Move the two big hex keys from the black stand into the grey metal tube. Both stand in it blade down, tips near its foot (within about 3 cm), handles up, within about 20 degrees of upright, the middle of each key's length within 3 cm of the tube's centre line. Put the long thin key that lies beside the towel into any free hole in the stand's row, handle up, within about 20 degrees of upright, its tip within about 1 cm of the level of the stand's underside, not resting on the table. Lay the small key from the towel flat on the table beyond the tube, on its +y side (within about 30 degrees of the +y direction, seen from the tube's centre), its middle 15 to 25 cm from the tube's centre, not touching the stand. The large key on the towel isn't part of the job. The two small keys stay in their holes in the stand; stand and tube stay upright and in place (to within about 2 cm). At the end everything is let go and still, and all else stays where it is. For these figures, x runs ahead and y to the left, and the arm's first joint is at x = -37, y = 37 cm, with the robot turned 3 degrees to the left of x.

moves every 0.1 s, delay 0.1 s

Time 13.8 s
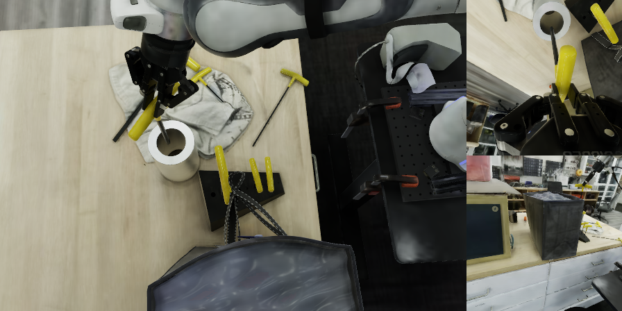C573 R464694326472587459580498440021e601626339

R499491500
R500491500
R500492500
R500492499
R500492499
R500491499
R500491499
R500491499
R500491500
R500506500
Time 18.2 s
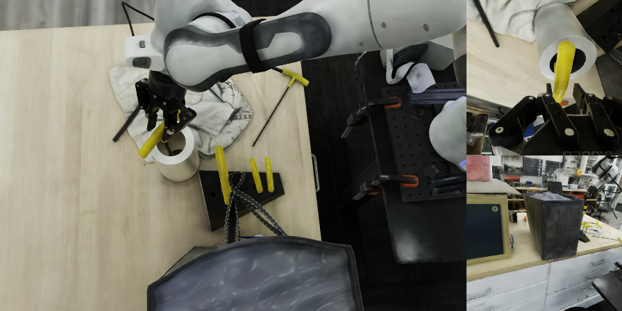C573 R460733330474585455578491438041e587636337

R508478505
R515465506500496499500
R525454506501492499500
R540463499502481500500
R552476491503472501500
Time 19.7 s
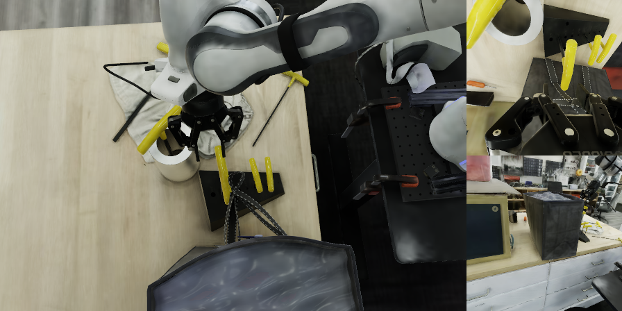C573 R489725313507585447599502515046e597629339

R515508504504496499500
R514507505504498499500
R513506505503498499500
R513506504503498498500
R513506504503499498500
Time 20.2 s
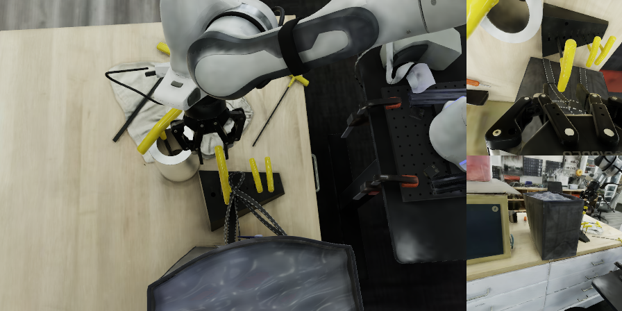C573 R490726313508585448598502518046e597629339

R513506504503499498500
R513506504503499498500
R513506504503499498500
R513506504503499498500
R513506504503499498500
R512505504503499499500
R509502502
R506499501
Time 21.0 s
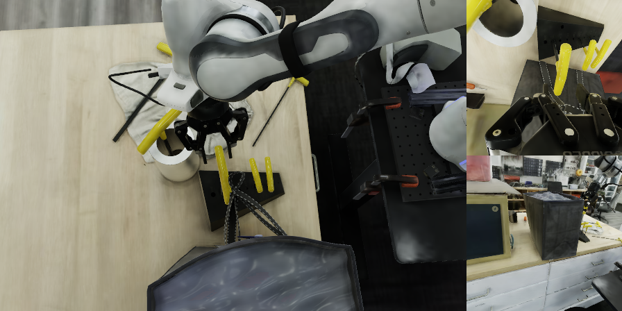C573 R492728314510586449598500520046e597628339

R503497500
R502497501
R502498501
R502498500
R502498500
R502498500
R501498501
R501498501
R501499501
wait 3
R501498501
R500508496
R499519490501502500500
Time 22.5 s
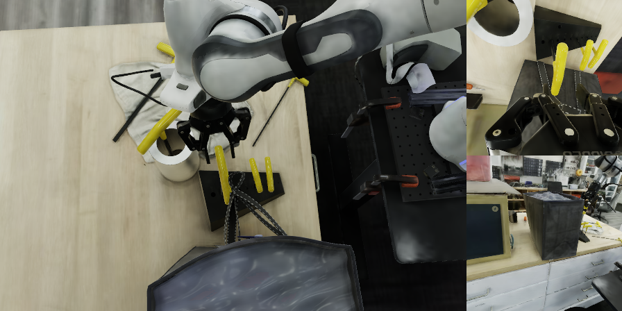C573 R493728314510586450598500520046e598628339

R499527486
R499531484
R497530484
R495527485
R493519488498503501500
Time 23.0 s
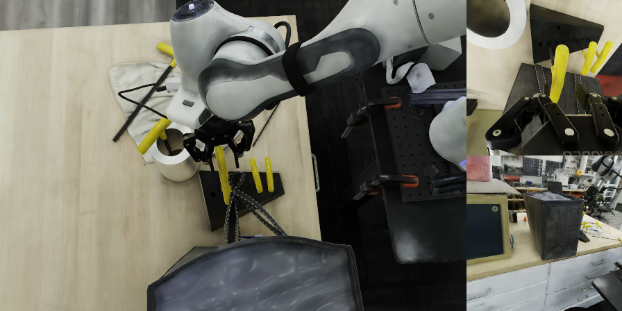C573 R495735310511587452598499520046e597628338

R492511491498503501500
R492506494498502501500
R492503495498502501500
R492503495498502501500
R492503495498502501500
R492503495498502501500
R492503495498502501500
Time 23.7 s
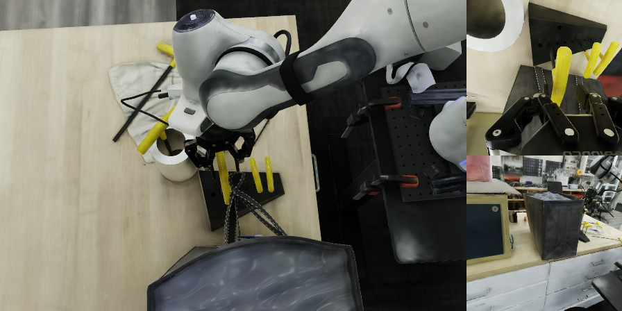C573 R495738309511587452598499520046e596629337

R493503496
R494504497
R496503499
R496501499
R497500500
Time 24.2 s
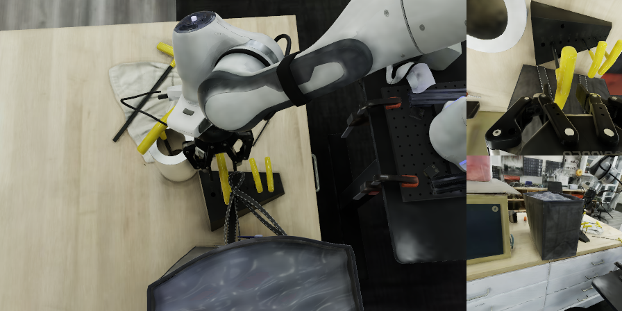C573 R494739308509587451598500518046e596630337

R497499500
R497499500
R497499500
R497499500
R497499500
R497499500
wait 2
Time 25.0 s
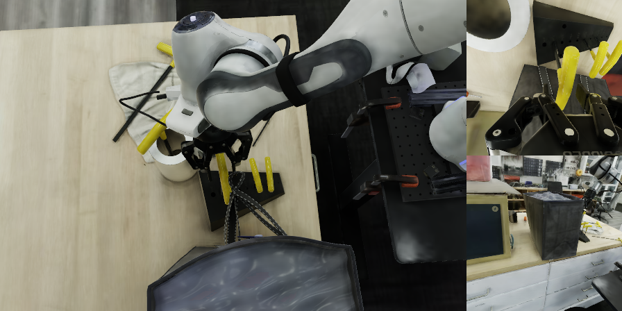C573 R493739308509587451598500518046e595630337

hold
hold
hold
R501499500500500500460
R501499500500500500460
R501499500500500500460
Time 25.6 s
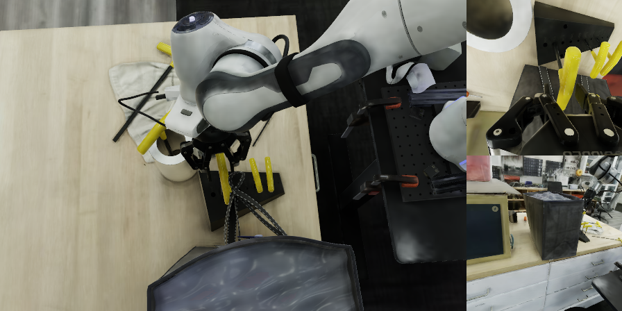C573 R493739308509587451598500518039e595630336

R501499500500500500466
R501499500500500500475
R501499500500500500481
R502488501499504499481
R503476502499508499481
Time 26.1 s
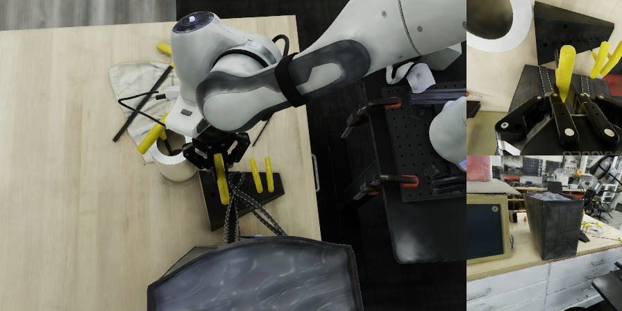C573 R493739308509587451598500518019e596630337

R504463503499514499490
R505451504500519499490
R507442504500525499490
R509438504500530499490
R505434505501532499490
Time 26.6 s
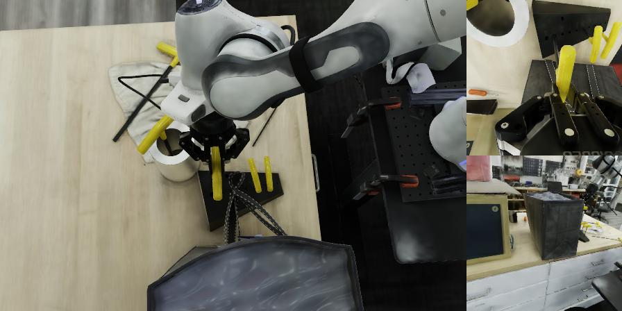C573 R491728308501586449600499500019e601626338

R503431505502532498490
R494431510504530498490
R486433514506528498490
R472448526506527498490
R458462537505527498490
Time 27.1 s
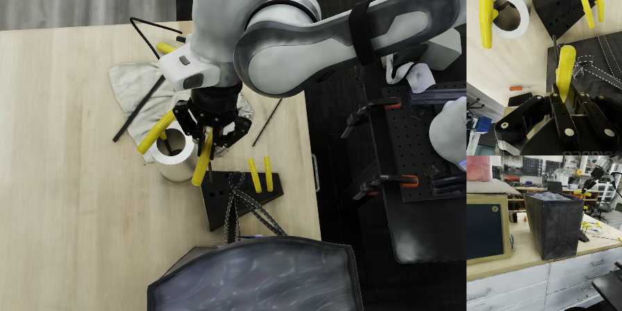C573 R486703310484587453594498465019e613621342

R453481542504524498490
R452495544504521498490
R458504537504516498490
R464506530504513498490
R475504519503509499490
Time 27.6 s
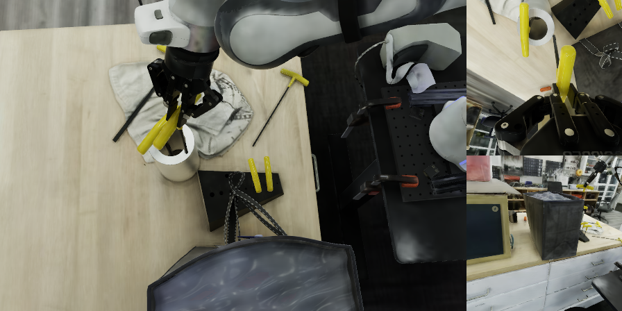C573 R473696323474588460582498443019e609622342

R484500511502506499490
R490497506502504500490
R494496505501504500490
R495496505501503500490
R496496505501503500490
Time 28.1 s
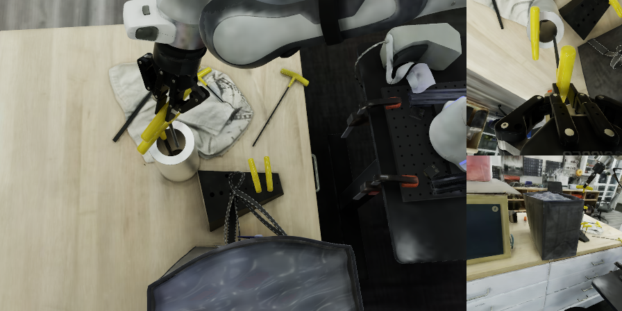C573 R469697326473588462580498440019e605624341

R496497505501503500490
R496497505501503500490
R497497505501503500490
R497497505501503500490
R497497505501503500490
R497497505501503500490
R497497505501503500490
R497498504
R498499504
R499500503
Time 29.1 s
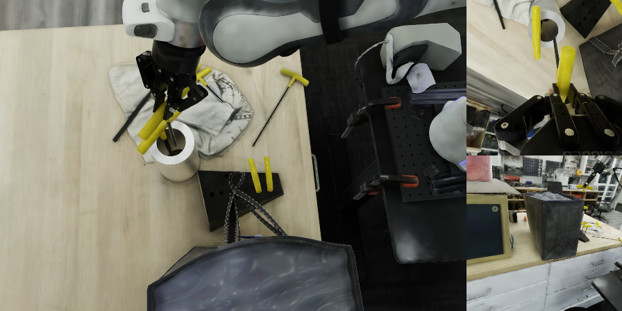C573 R468696326472588462579498438019e605624341

R500500502
R500501502
R500501502
R500501502
R500501502
R500501502
R500501502
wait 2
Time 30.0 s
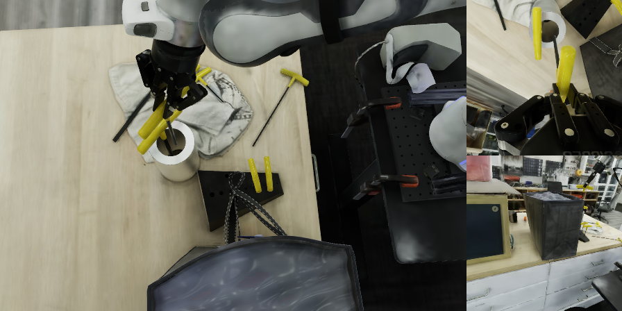C573 R468696327472589463578498438019e605624341

hold
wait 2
R499514500
R499528500
R500546499501500500490
R502559498
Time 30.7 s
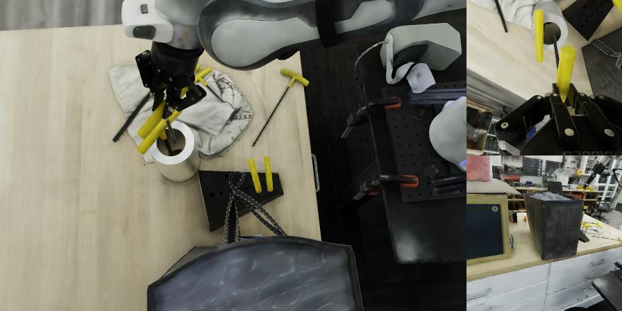C573 R467700328472589464578499437019e604625341

R504565495501499502490
R505567494501498504490
R506564494501498504490
R507562494501498504490
R507551495500498504490
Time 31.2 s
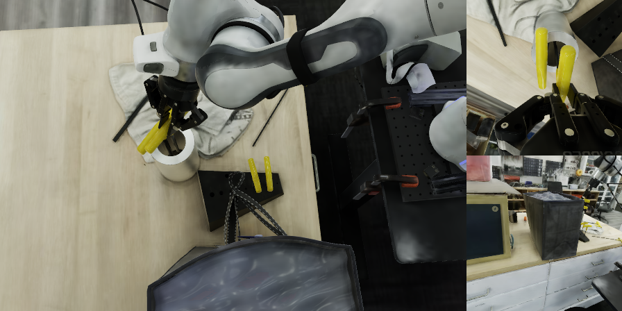C573 R467726328471591469577504436019e598628338

R507543495500498504490
R506530496499498503490
R506520497
R505510498498499502490
R505504499498499502490
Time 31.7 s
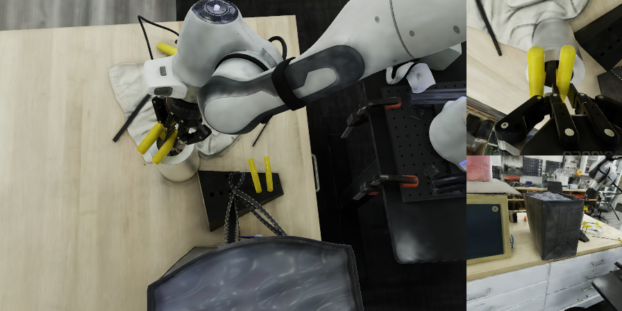C573 R467738327469591471577506437019e594631336

R505501499498499502490
R506500498497499501490
R506500498497499501490
R506500498497499501490
R506500498497499501490
R506500498497498501490
R506500497497498501490
R506500498
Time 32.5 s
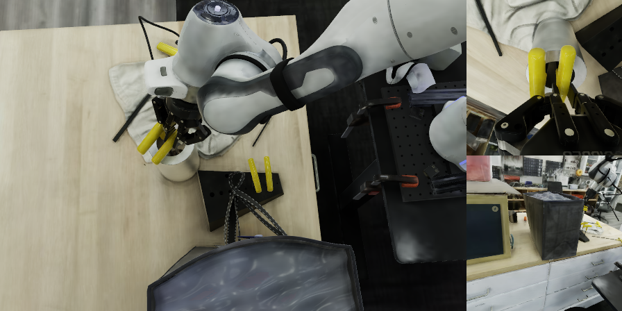C573 R467739327469590471577506437019e594631336

R506500498
R506500498
R506500498
R506500499
R505498499
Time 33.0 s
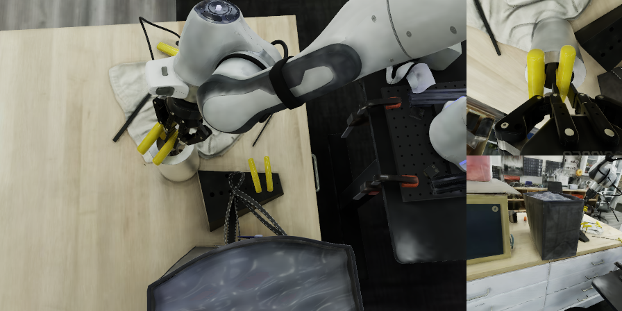C573 R467740327469590469578506438019e594631336

R504497499
R503496499
R503496499
R503496499
R503496499
R503497499
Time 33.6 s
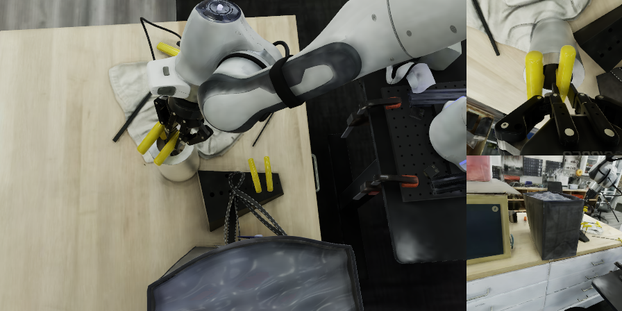C573 R468740327469590469578505438019e594631337

R502498500
hold
hold
hold
hold
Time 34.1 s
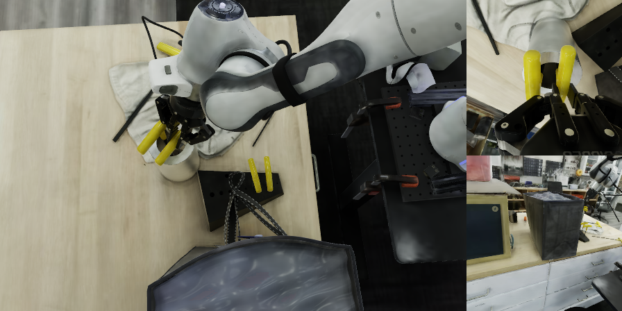C573 R469739326469589468578505438019e595630337

R499501500501500500514
R499501500501500500513
R499500500501500500513
R499501500501500500507
R502487502
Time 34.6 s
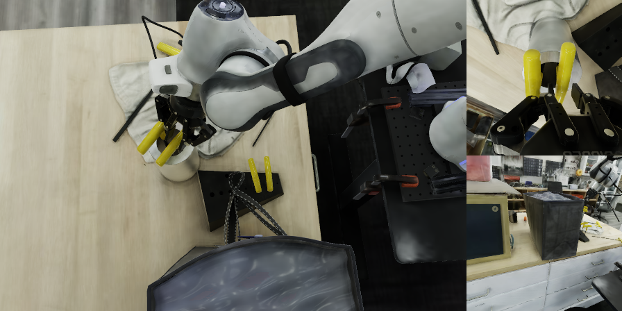C573 R468738326468589468578506438032e595630337

R504474505
R507464514501507496500
R512459523501513492500
R513474534500523485500
R512491540500531481500
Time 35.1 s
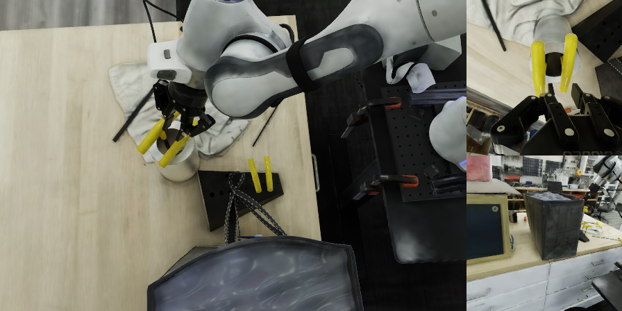C573 R469727330467589469574504432031e599627339

R509508542500536478500
R505519542501538477500
R501524542502538476500
R498526543503538476500
R495529545504539476500
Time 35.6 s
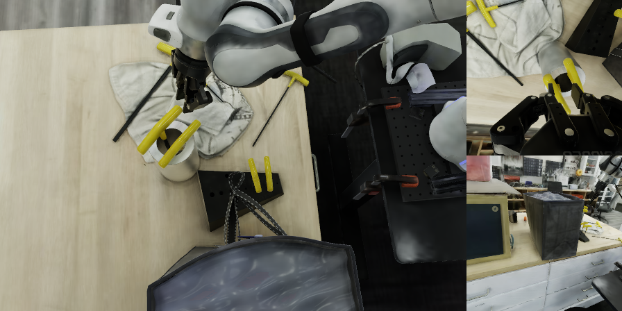C573 R475727345478595476538485408031e600627341

R494532547504539476500
R494535548504539475500
R494537550504539475500
R494539551504539475500
R493540551504539475500
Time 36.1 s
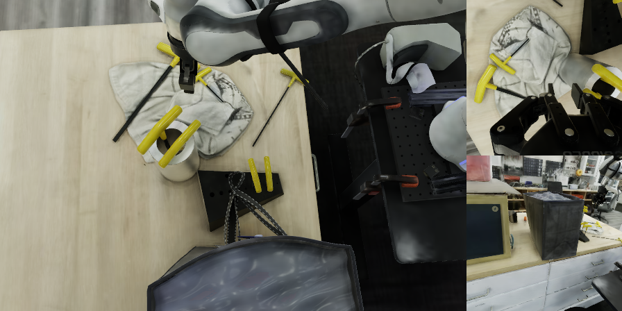C573 R477737360495598480487479403031e590634341

R493543550504540475500
R492545549503540476500
R492544545503537477500
R492543542503534478500
R492536534503527481500
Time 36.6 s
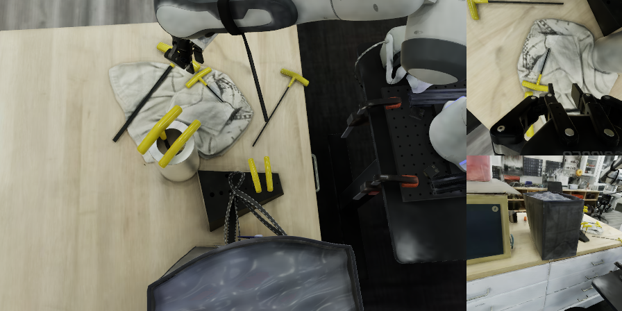C573 R479751379512596475436489424031e576648347

R492529526503522484500
R492520516504514489500
R493513507504508492500
R494508502504505494500
R496506500504503495500
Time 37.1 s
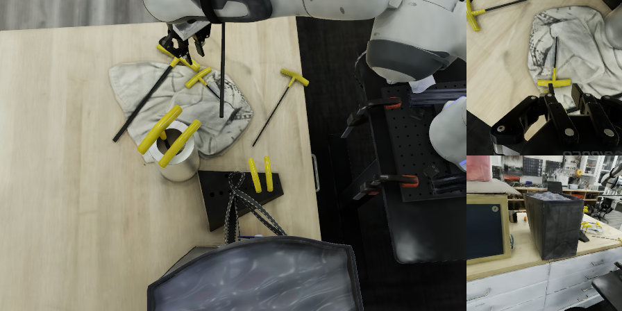C573 R478757385517595472424495436031e570658352

R497506500504503495500
R499507501504502495500
R499508501503502495500
R500508501503502495500
R500508501504502495500
R499508501504502495500
R499508501504502495500
R499508501504502495500
R500508501504502495500
R503523498502502493490
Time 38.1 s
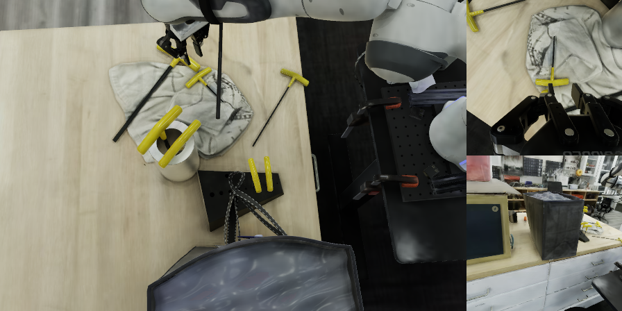C573 R477756385517595473423496437031e569659352

R506537496500500493490
R508547493500500493492
R508551491499500495500
R506546490500499497500
R504540492
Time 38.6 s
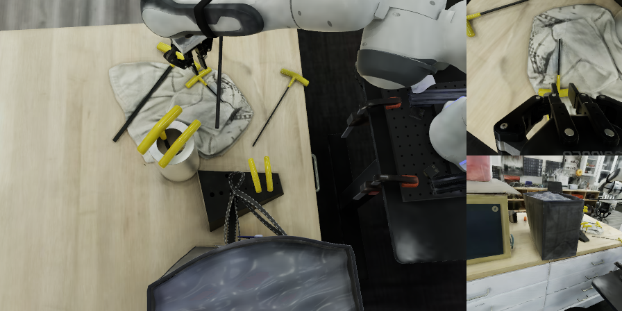C573 R481768382523593471422500437021e567663352

R503531494
R503524495
R502515497
R501510498
R500507499
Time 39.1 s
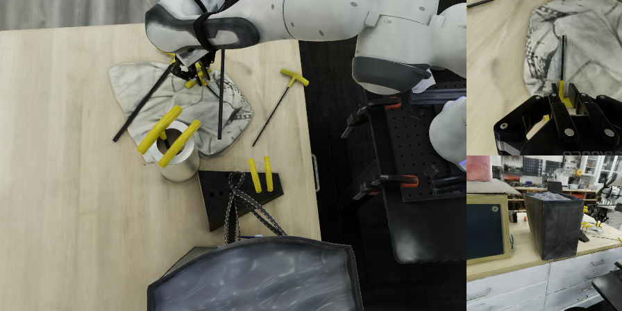C573 R482777380524592471422500437021e565667351

R500506499
R500506499
R500506499
R500506499
R500506499
R501505499
R501504499
R501502500
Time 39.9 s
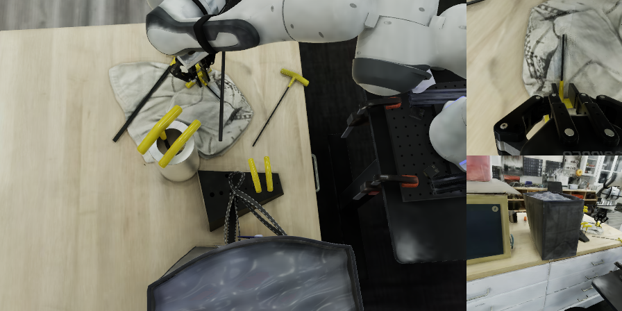C573 R482778379524593471423500437021e565667351

hold
hold
hold
hold
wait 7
R500501501500500500478
